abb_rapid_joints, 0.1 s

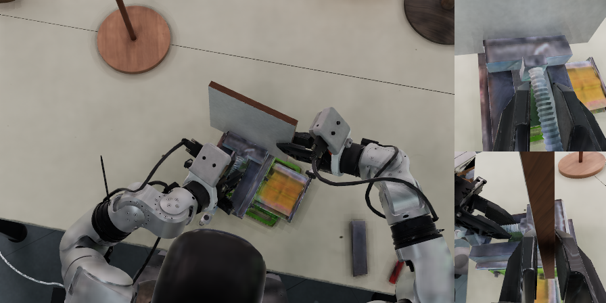R joints -62 -63 46 4 67 26 51, 313 -47 168, 14 92 -37, 95 -23 -20, 14. L joints -29 29 -20 -45 -100 61 68, 264 23 114, 70 -42 -58, -40 -90 16, 18. Camera 2 -30 1117, 28 7 -96, 25 -97 0
T_ROB_R: MoveAbsJ [-62.0,-63.4,45.6,3.7,67.2,26.0,50.6], vmax, fine, tool0;
T_ROB_R: g_MoveTo 13.7;
T_ROB_L: MoveAbsJ [-29.4,29.0,-19.9,-45.2,-100.4,60.8,68.3], vmax, fine, tool0;
T_ROB_L: g_MoveTo 18.5;

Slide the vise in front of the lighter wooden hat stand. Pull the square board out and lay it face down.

T_ROB_R: MoveAbsJ [-63.7,-64.0,43.1,3.3,68.8,24.7,51.2], vmax, fine, tool0;
T_ROB_R: g_MoveTo 0.0;
T_ROB_L: MoveAbsJ [-29.5,29.4,-20.1,-45.0,-100.9,61.3,68.3], vmax, fine, tool0;
T_ROB_L: g_MoveTo 0.0;
